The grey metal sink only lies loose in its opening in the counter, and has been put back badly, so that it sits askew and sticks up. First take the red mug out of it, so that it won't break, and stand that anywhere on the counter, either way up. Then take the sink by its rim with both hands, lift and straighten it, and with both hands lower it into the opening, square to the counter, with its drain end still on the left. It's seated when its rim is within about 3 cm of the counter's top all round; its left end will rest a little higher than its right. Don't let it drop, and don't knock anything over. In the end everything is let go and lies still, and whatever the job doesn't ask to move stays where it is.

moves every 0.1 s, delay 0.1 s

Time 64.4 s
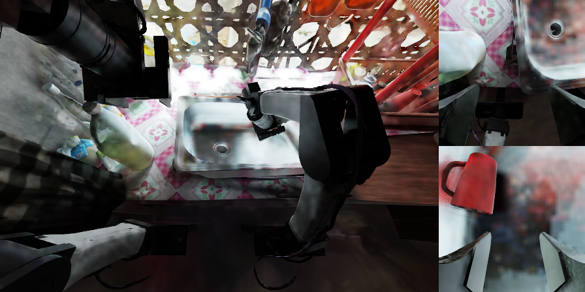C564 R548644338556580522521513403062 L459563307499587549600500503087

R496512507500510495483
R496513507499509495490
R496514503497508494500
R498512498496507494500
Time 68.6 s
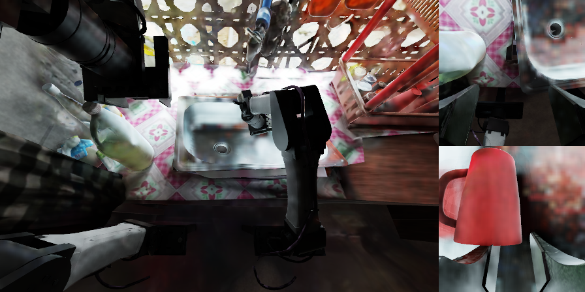C564 R549664352560578518503521402037 L459563307499587549600500503087

R512510485492500494500
R512510485492500494500
R512510485492500494500
R512510485492500494500
R512510485492500494500
R511509485493500495500
R509509485493500497500
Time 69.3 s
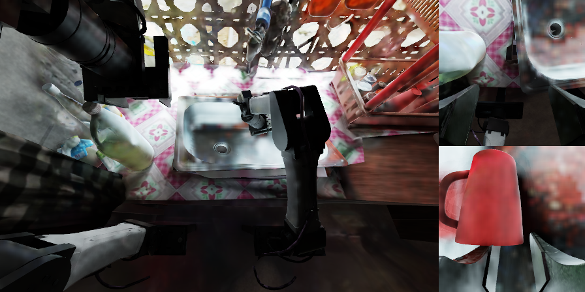C564 R550664352562576518503521402037 L459563307499587549600500503087

R506509485493500499500
R505509485493500499500
R505509486493500499500
R505509486493500499500
R505509486493500500500
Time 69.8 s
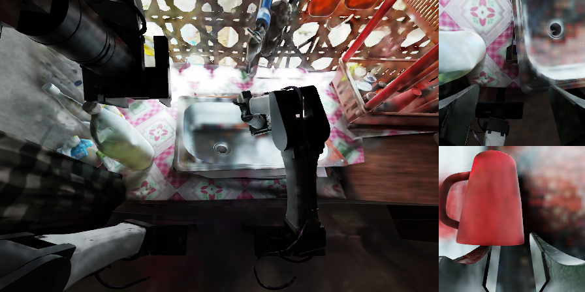C564 R551665352563575518504521402037 L459563307499587549600500503087

R504508486493500500500
R504508486493500500500
R504508486493500500500
R504509486493500500500
R504509486493500500500
R504508486493500500500
R504508486493500500500
R506510485493500500500
R508512484493500500500
R510513483493500500500
R510514483494500500500
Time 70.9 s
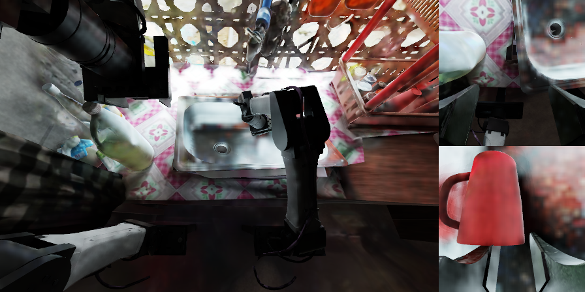C564 R552665352564575518504520402036 L459563307499587549600500503087

R510516482494500501500
R509517481494500502500
R507516481493500502464
R504515481493501503464
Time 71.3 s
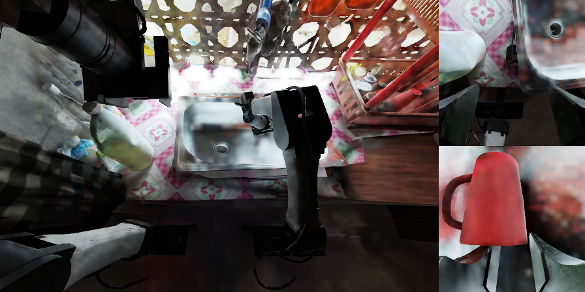C564 R555665351566573518505520402027 L459563307499587549600500503087

R501513485494501504482
R496511488495500505487
R496511488495500505487
R496511488495500505487
R496511488495500505490
R496511488495500505490
R496510488495500505490
R497510488495500505490
R497510488495500505490
R497510488495500505490
R497510488495500505490
R497510488495500505490
R497510488495500505490
R497510488495500505490
R497510488495500505490
R497510488495500505490
R497510488495500505490
R497504487495500505490
R497499485495500505490
R497493484495500505490
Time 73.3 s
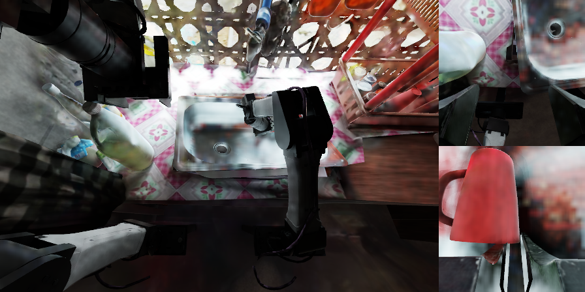C564 R557666350567572517504519402014 L459563307499587549600500503087

R496487483495500505490
R496482481494500504490
R496477482495500504490
R495473484495500503490
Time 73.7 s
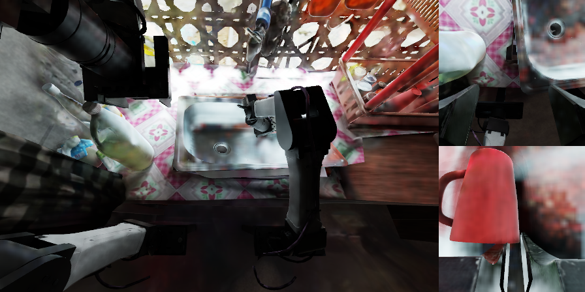C564 R557665348566573516504518402014 L459563307499587549600500503087

R494469486496499503490
R493472491498499503490
R494474495
R494475499
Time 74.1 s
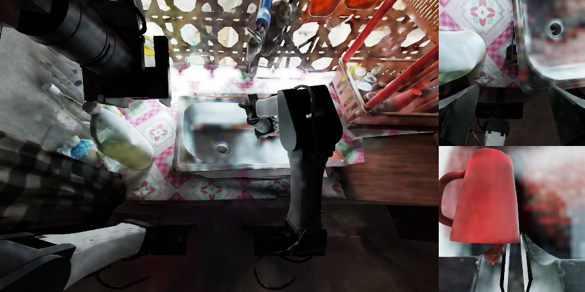C564 R557664344564576513503514401014 L459563307499587549600500503087

R495476500
R495476500
R494476501
R495477501
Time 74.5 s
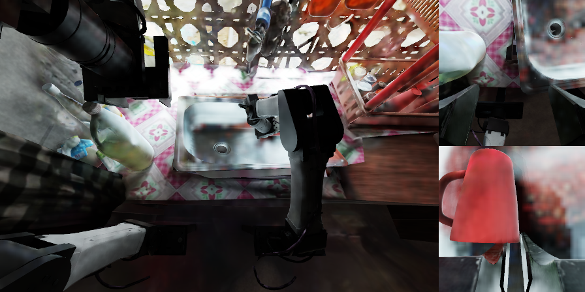C564 R557663344564576512503513401014 L459563307499587549600500503087

R494477501
R494477501
R494477501
R495477501
R495477501
R495479503
R495480505
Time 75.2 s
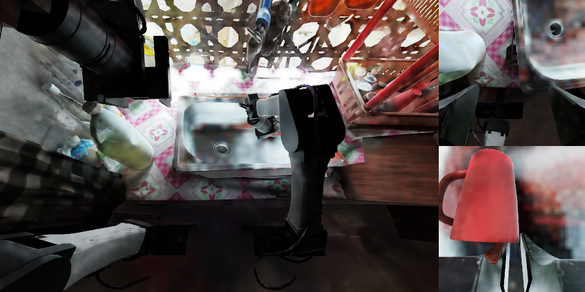C564 R557663343564576511503512401013 L459563307499587549600500503087

R495481505
R495481505
R495481505
R495481505
R495481505
R495482507503500500490
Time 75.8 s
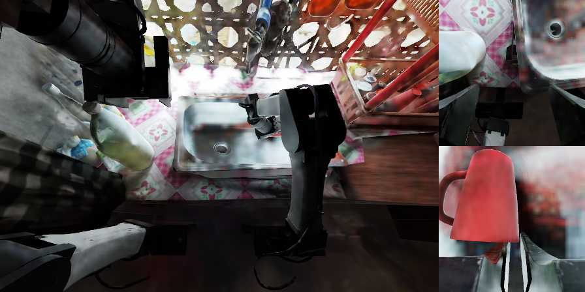C564 R557662342564577511503511401013 L459563307499587549600500503087

R497486509504500500490
R499491510504500499490
R499492511505500499490
R499492511505500499491
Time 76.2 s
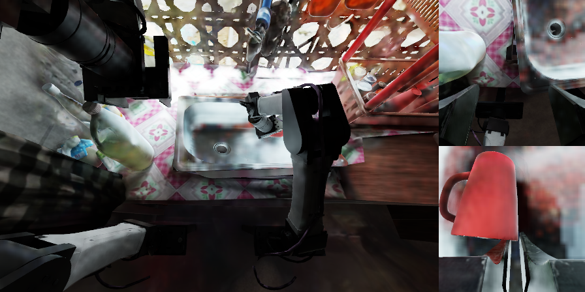C564 R556660341563577510503510401011 L459563307499587549600500503087

R499492511505500499491
R499492511505500499491
R499492511505500499491
R499492511505500499491
R499493511505500499491
R499493511505500499491
R499494510504500499491
R499495510504500499491
R499495510504500499491
R499494510504500499491
R499495510504500499491
R499495510504500499491
R499495510504500499491
R499495510504500499491
R499495510504500499491
R499495510504500499491
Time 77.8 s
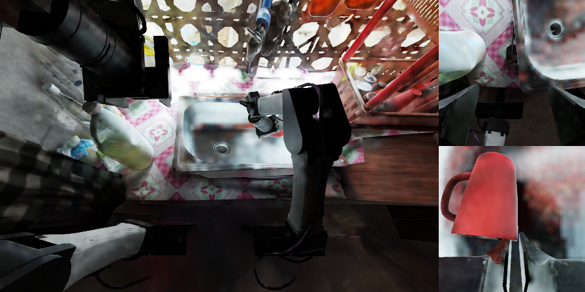C564 R556659342563577510503511401010 L459563307499587549600500503087

R499495509504500499491
R500497506
R500498504
R500498504
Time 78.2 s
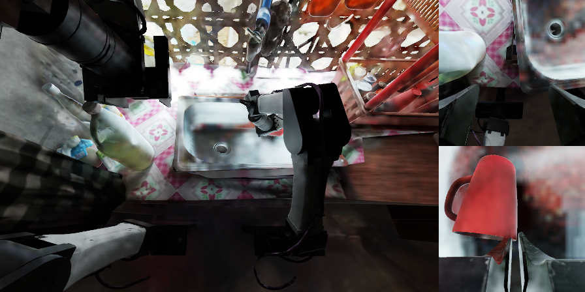C564 R556658343563577511503512401009 L459563307499587549600500503087

R500499503
R494496497500499499493
R488493490498498499493
R481489483495496499493
R478488475493496499493
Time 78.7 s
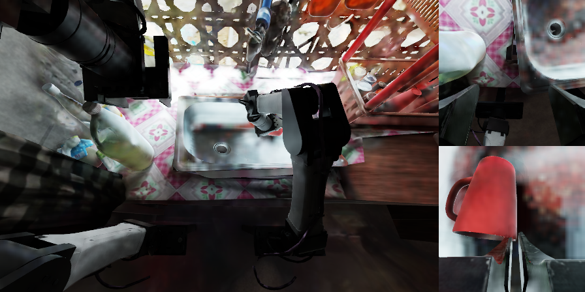C564 R553656342563577512506511401007 L459563307499587549600500503087

R478489470491496499494
R480490467490497499494
R482492464490498499494
R483493462489498499494
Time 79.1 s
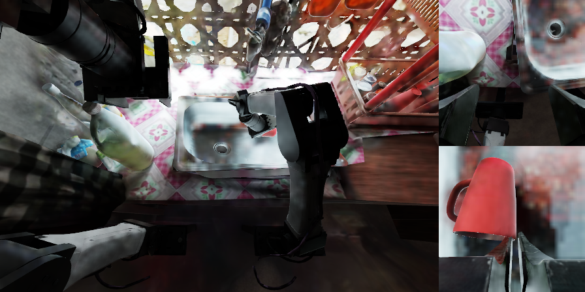C564 R546652337562577512512506401007 L459563307499587549600500503087

R486498464491500499494
R489502468492501499494
R493508472494502498494
R495510475495502498494
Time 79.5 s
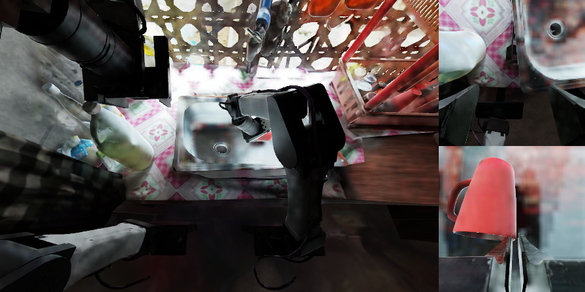C564 R539651331562578510515500401007 L459563307499587549600500503087

R498510477495502499540
R500510478494502499540
R502509480494502500540
R503509483495502500534
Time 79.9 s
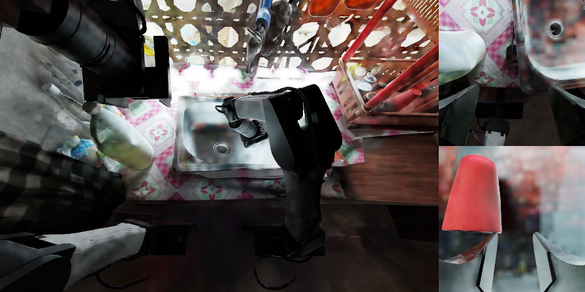C564 R538651329563577510515501401047 L459563307499587549600500503087

R503509483495501500529
R503508484495501500514
R502508485495501500500
R502508486495501500500
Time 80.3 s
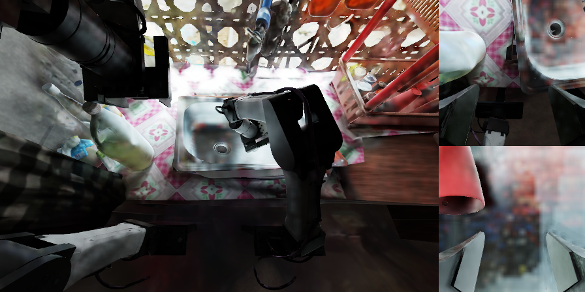C564 R538651329564577509515500401078 L459563307499587549600500503087

R502508486495501500500
R494502487495501501507
R486497487495501501507
R485491490498502507507
R488487494500503513500
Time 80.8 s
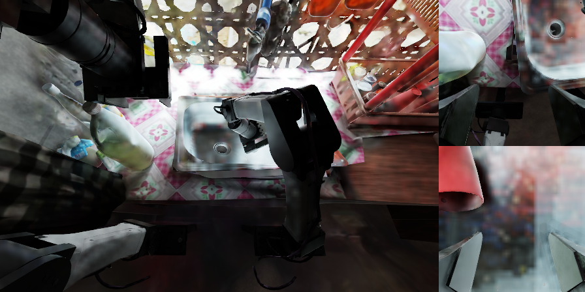C564 R536650328563577510515500401085 L459563307499587549600500503087

R498487494501504519500
R504490494502504522500
R509496496502503524500
R506500500503502525500
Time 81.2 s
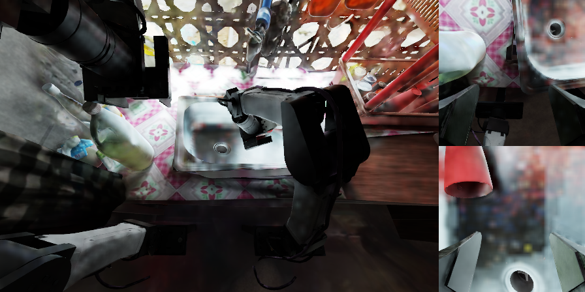C564 R535642328551585513511508401086 L459563307499587549600500503087

R502501503503500527500
R499501505504499528500
R502504508501498529500
R505508510499497529500
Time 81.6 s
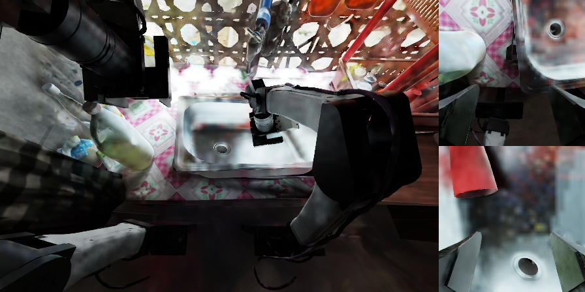C564 R539637330528595516503516401086 L459563307499587549600500503087

R508514512496496529500
R509516514494495529500
R507519517494494528500
R505523512492493527500
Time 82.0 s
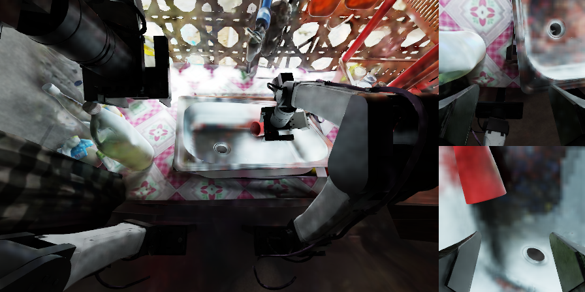C564 R545637335509598515499515401086 L459563307499587549600500503087

R501523502491493523500
R499521498491493521500
R497519497492494519500
R497518497492495517500
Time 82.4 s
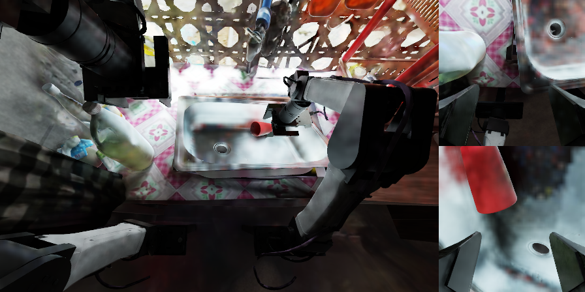C564 R550639340491599511501512401086 L459563307499587549600500503087

R498519495492497516500
R498518493493497514500
R498518494493498514500
R499518495493498514500
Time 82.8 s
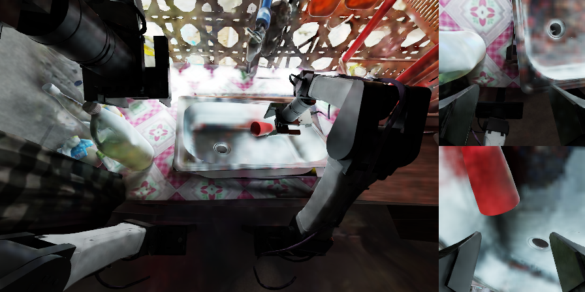C564 R551640340483598509502509400086 L459563307499587549600500503087

R499518496493499513500
R497518493494499511500
R495517491494499510500
R494517491494499509500
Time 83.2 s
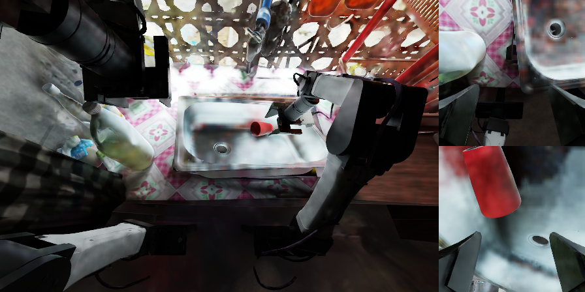C564 R552641342479597507502508400086 L459563307499587549600500503087

R494517492495499508500
R495517493495500508500
R495517493495500507500
R495517493495500507500
R495517493495500507500
R495517493495500507500
R495517493495500507500
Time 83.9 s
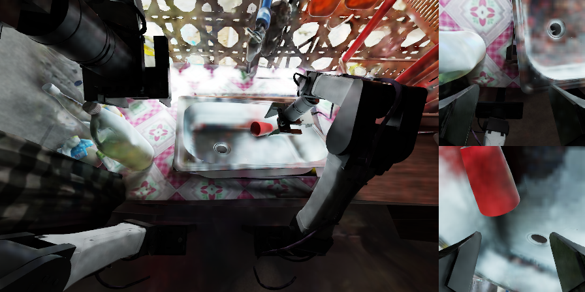C564 R552641341477597507503507400086 L459563307499587549600500503087

R496515493496500506500
R498509495497500505500
R499503497499500503500
R499502498
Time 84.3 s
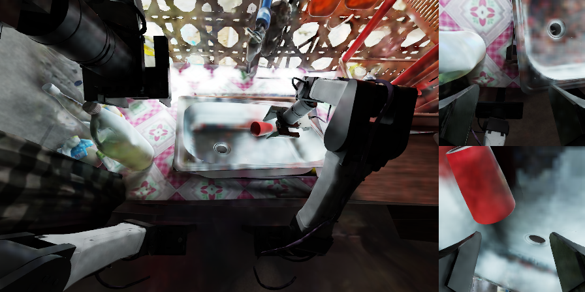C564 R551644340473596503503504400086 L459563307499587549600500503087

R499502498
R499502498
R499502498
R499502498
R500503498
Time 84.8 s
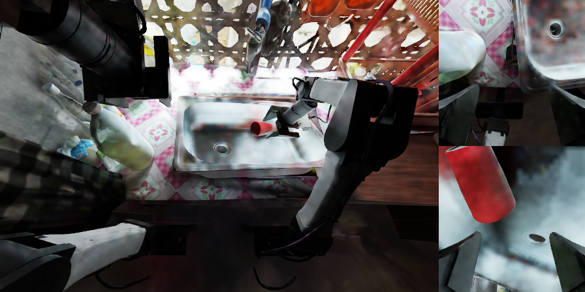C564 R551644340472596503503504400086 L459563307499587549600500503087

R500503498
R500502498
hold
hold
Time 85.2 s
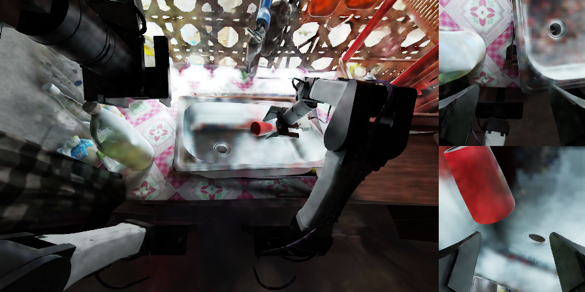C564 R551644340472596503503504400086 L459563307499587549600500503087

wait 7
R501504503501497500500
R503506508503494500500
R505511518506489501500
R508512529510485501500
R507513533512484501500
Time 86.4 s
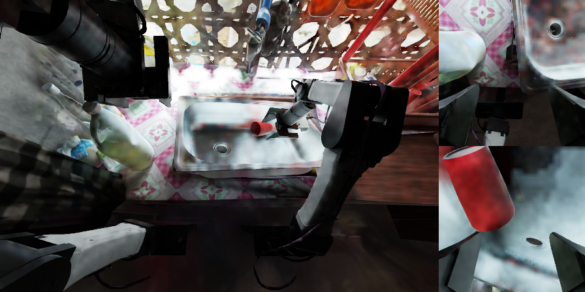C564 R551648341470595502509505401086 L459563307499587549600500503087

R505515530512483501500
R499519522509488501500
R495520517507492501500
R494517513506496500500
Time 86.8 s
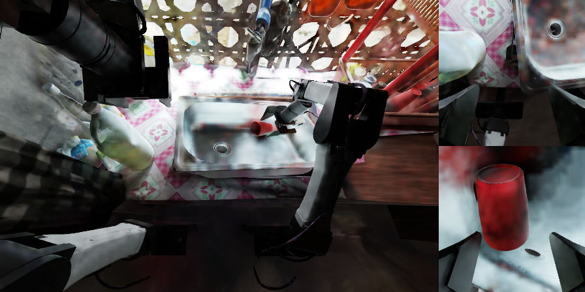C564 R553655347468595504522512403086 L459563307499587549600500503087

R494515514506497499500
R495516513505498498500
R494516511504498498500
R494515509503498498500
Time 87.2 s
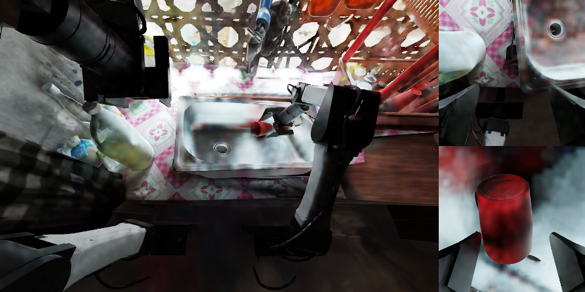C564 R552659349466594506523515404087 L459563307499587549600500503087

R493513508503498497500
R493513508503499497500
R493513508503499497500
R493514507502499497500
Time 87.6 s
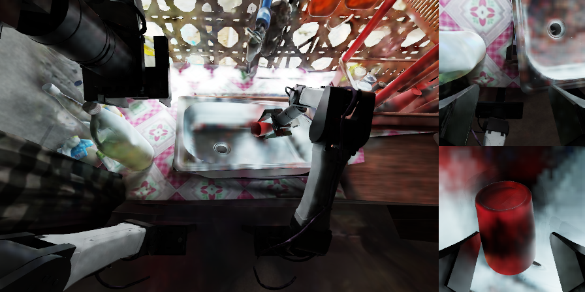C564 R551661350466594507523515404087 L459563307499587549600500503087

R494512506502499497500
R495509506502499497500
R496506507503499497500
R496505507503499497500
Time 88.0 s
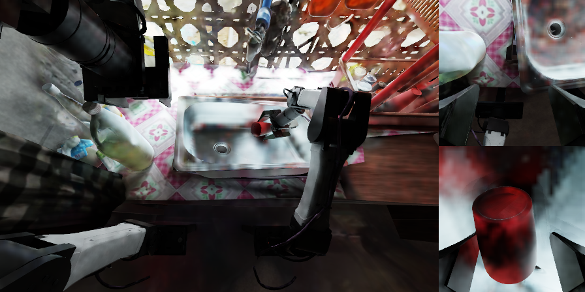C564 R551663350465594506524515404087 L459563307499587549600500503087

R496505507503499497500
R496505506502499497500
R496505506502499497500
R497504505502500497500
R498504505502500497500
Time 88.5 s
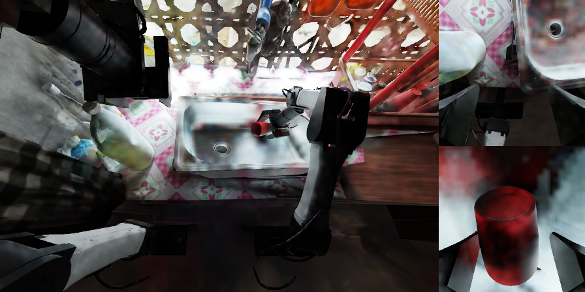C564 R550664350466594507524516404087 L459563307499587549600500503087

R499503505502500497500
R499503504501500497500
R499503504
R499503504
R499503504501500497500
R499503504501500497500
R499503504501500497500
R499503504501500497500
R499503504501500497500
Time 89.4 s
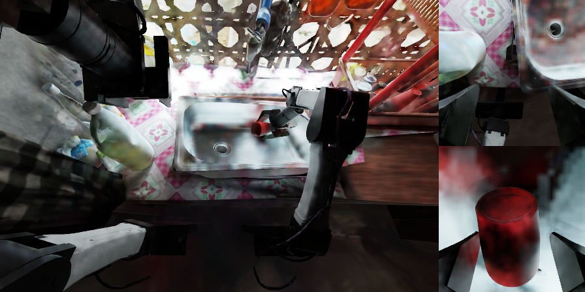C564 R550664350466594507525516404087 L459563307499587549600500503087

R499503504
R500502503
R501501502
R501501502
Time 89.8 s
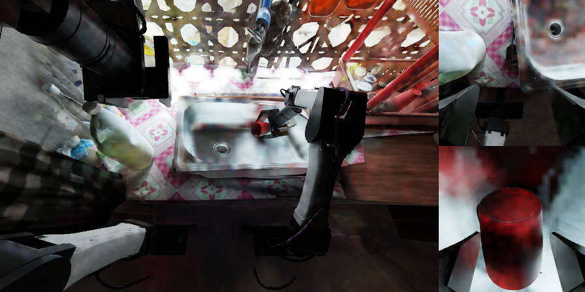C564 R549664351467594507525516405087 L459563307499587549600500503087

hold
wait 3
R501500501500501500492
R501500501501500500492
R500500501500500500484
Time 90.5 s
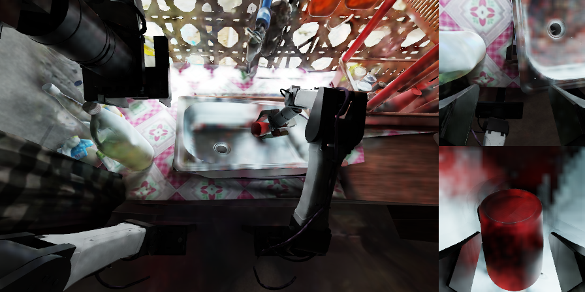C564 R550665351468594508525516405082 L459563307499587549600500503087

R500499500500500500484
R500499499500500500484
R500499499500500500484
R500499499500500500492
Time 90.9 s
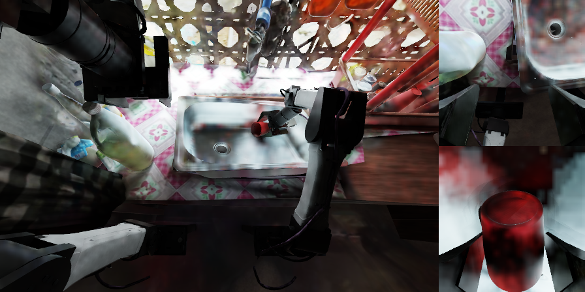C564 R550665351468594508525517405072 L459563307499587549600500503087

R500499499500500500492
R499489497500500500492
R499479495
R498461490
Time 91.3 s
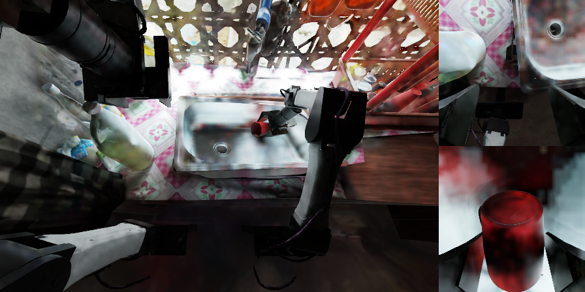C564 R550665351468594508525517405072 L459563307499587549600500503087

R497443486
R500425484501500498490
R502413487503500497490
R502427492504500497490
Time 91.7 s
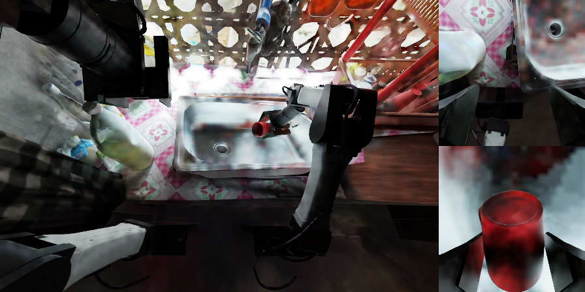C564 R550657347470595506525514404072 L459563307499587549600500503087

R506432487504500494490
R510436480503500491490
R517433473504500486490
R524426474507500482490
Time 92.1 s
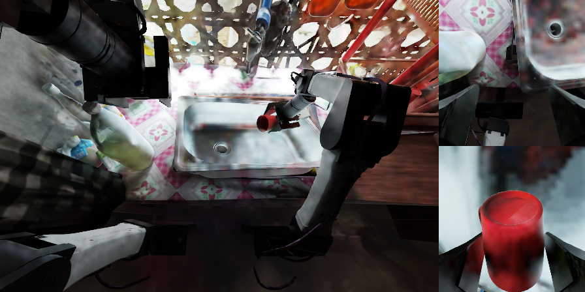C564 R553640344479597510526515405072 L459563307499587549600500503087

R529426476509499478490
R533431476509499476490
R534439474508499476490
R535444472507499476490
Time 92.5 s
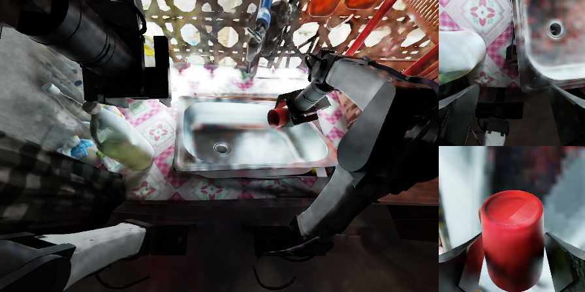C564 R559623340497598518528518406072 L459563307499587549600500503087

R530451476506498479490
R527456480506498482490
R519467486505498487490
R513476489504499492490
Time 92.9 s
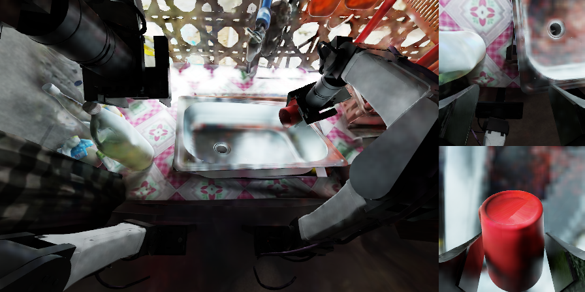C564 R566613335514597522532517407072 L459563307499587549600500503087

R510480492503499494490
R508480494503499496490
R507479495504499496490
R506479496504499497490
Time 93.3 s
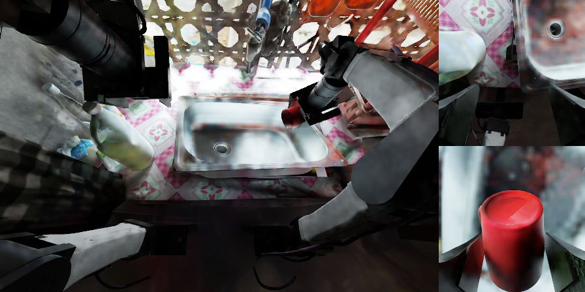C564 R567613333517596521532515406072 L459563307499587549600500503087

R506479496504499497490
R506479496504499497490
R506479496504499497490
R506479497505499497490
R506479497505499497490
R505480497505499497490
R505483497504499497490
R505484497503499498490
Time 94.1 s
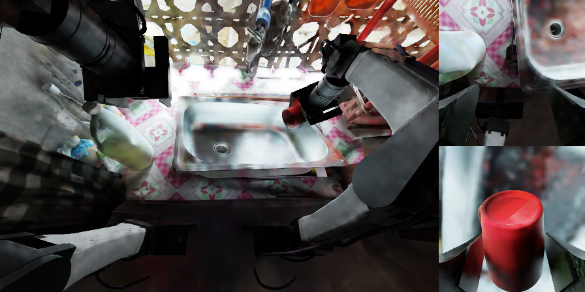C564 R568612333518596522533515407072 L459563307499587549600500503087

R505485497503499498490
R505485498503499498490
R504485498504499498490
R504485499504499498490
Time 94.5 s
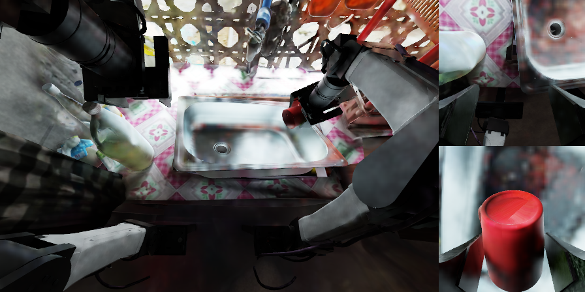C564 R568612333518596522533515407072 L459563307499587549600500503087

R504485499504499498490
R505485499504499498490
R505485499504500498490
R505485499504500498490
R504485499504500498490
R512484496505500495490
R519483493506500492490
R531481487508500487490
R543479486510500483490
R553477488513500479490
R556476491514500477490
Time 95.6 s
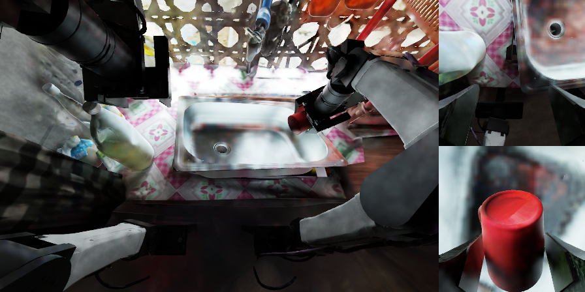C564 R574611326526594522535512407072 L459563307499587549600500503087

R545478497513499480490
R545477498513499479490
R548476498513498478490
R544476499512499481490
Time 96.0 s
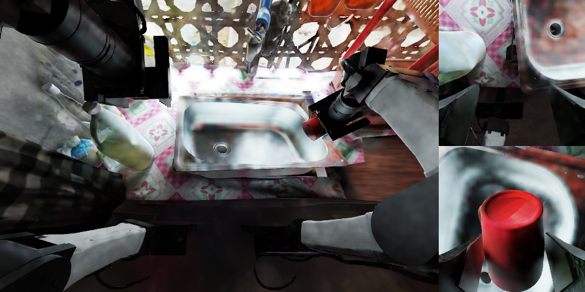C564 R585611321539588527537512408072 L459563307499587549600500503087

R548473498513500479490
R550472499515499477490
R544474499514500479490
R548472499514500478490
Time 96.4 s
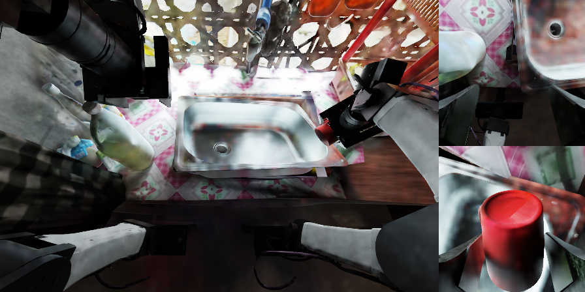C564 R595611316550581531540510409072 L459563307499587549600500503087

R552469502515500476490
R547470502514500478490
R551468501515500477490
R553466503516499476490
